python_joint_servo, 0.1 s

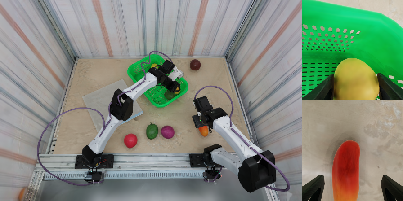R joints 19 58 37 -52 17 2, 206 -288 87, 36 -20 -91, 21 -93 29, 66. L joints -42 149 139 -48 21 0, 425 -155 76, 13 -60 -79, -76 -57 30, 51. Camera -165 3 956, 49 0 -87, -1 -100 0
right.servo_j([0.337, 1.011, 0.641, -0.905, 0.304, 0.027])
right.gripper.move(0.066)
left.servo_j([-0.725, 2.602, 2.430, -0.833, 0.370, 0.008])
left.gripper.move(0.051)

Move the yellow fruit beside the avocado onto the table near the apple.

right.servo_j([0.325, 0.988, 0.679, -0.970, 0.290, 0.002])
right.gripper.move(0.067)
left.servo_j([-0.723, 2.468, 2.394, -0.785, 0.380, 0.013])
left.gripper.move(0.047)
